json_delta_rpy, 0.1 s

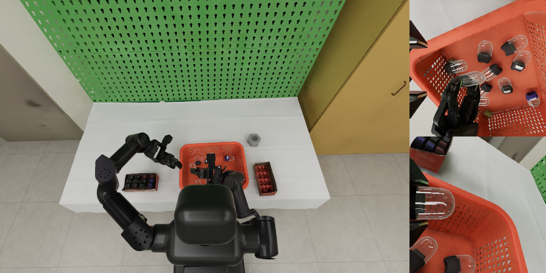R 433 84 150, 43 70 -58, 38 -72 -59, 40. L 421 182 227, -15 -55 -82, -25 -78 57, 54. Camera -89 -21 1403, 53 3 -85, 1 -100 -2

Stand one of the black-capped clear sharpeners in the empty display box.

{"right": {"position": {"x": -7.8, "y": 7.4, "z": 3.1}, "rotation": {"roll": 1.8, "pitch": 0.5, "yaw": -1.2}, "grip": 0.00}, "left": {"position": {"x": 0.5, "y": -9.6, "z": -5.9}, "rotation": {"roll": -0.4, "pitch": 0.4, "yaw": 1.4}, "grip": 0.52}}
